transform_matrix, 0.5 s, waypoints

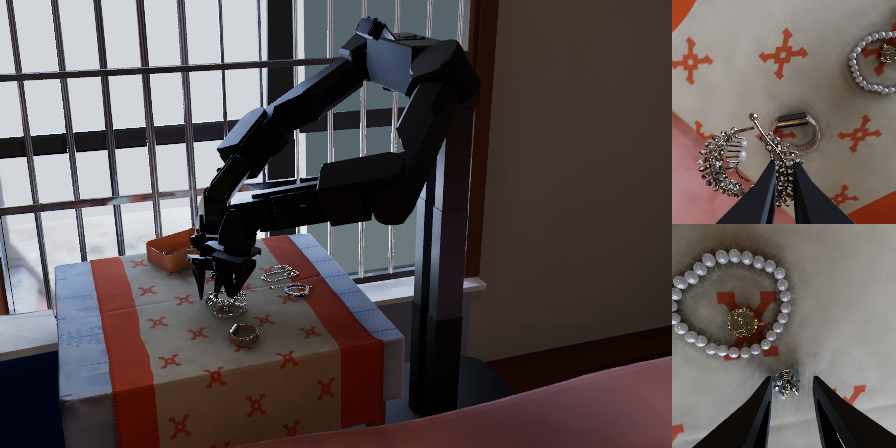R 632 58 21, 18 24 -95, 98 -1 18, 30. L 614 249 112, 14 -4 -99, -66 -75 -6, 12. Base. Camera 913 1698 795, -32 -88 -34, -94 34 0
right matrix: -0.037 0.983 0.179 0.632 0.970 -0.007 0.242 0.058 0.240 0.183 -0.954 0.021; gripper: 0.030
left matrix: 0.740 -0.657 0.144 0.614 -0.659 -0.751 -0.042 0.249 0.135 -0.063 -0.989 0.112; gripper: 0.012
base: 0.000 0.000 0.000

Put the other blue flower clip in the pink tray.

right matrix: -0.034 0.983 0.180 0.633 0.971 -0.011 0.240 0.056 0.238 0.183 -0.954 0.020; gripper: 0.014
left matrix: 0.740 -0.656 0.144 0.614 -0.658 -0.752 -0.044 0.249 0.137 -0.063 -0.989 0.112; gripper: 0.004
base: 0.000 0.000 -0.001
